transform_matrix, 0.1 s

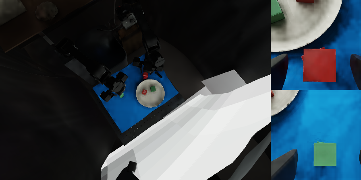R 497 -105 148, 39 12 -91, 28 -96 0, 53. L 486 112 103, 31 -35 -88, -74 -68 1, 54. Camera 681 -114 1046, -15 10 -98, 58 82 0
right matrix: 0.876 0.282 0.392 0.497 0.257 -0.959 0.115 -0.105 0.408 0.000 -0.913 0.148; gripper: 0.053
left matrix: 0.599 -0.736 0.314 0.486 -0.647 -0.677 -0.351 0.112 0.471 0.007 -0.882 0.103; gripper: 0.054

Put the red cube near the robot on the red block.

left matrix: 0.604 -0.733 0.313 0.485 -0.645 -0.680 -0.349 0.113 0.469 0.009 -0.883 0.117
